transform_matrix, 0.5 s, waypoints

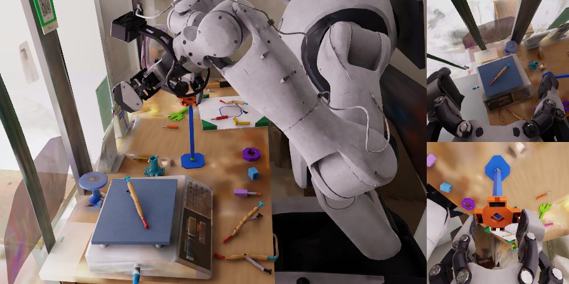R 393 -19 259, 1 -1 -100, 83 -55 2, 66. L 455 348 478, 78 -20 -60, -25 -97 0, 120. Camera 245 1013 825, 6 -81 -58, -100 -7 0
right matrix: 0.552 0.834 0.013 0.393 0.834 -0.552 -0.009 -0.019 -0.001 0.016 -1.000 0.259; gripper: 0.066
left matrix: 0.577 -0.253 0.777 0.455 -0.149 -0.967 -0.205 0.348 0.803 0.003 -0.595 0.478; gripper: 0.120

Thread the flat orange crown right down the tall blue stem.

right matrix: 0.550 0.835 0.016 0.393 0.835 -0.549 -0.014 -0.020 -0.003 0.021 -1.000 0.235; gripper: 0.052
